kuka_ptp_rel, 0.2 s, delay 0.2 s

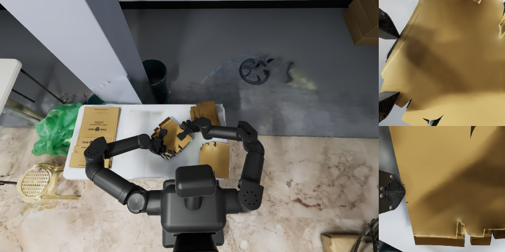R joints -81 -24 108 -93 -3 24 34, 495 77 84, 27 41 -87, 65 60 48, 0. L joints 88 120 59 -118 138 35 50, 300 195 69, 1 -10 -99, -24 -96 10, 83. Camera 64 12 1314, 33 0 -94, 0 -100 0

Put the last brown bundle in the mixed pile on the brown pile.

R: PTP_REL {A1 -0.01, A2 -0.13, A3 0.06, A4 -0.08, A5 0.14, A6 -0.22, A7 -0.26}
L: PTP_REL {A1 -0.01, A2 -0.06, A3 0.02, A4 0.03, A5 -0.02, A6 0.08, A7 -0.03}
L: GRIP(82.0)
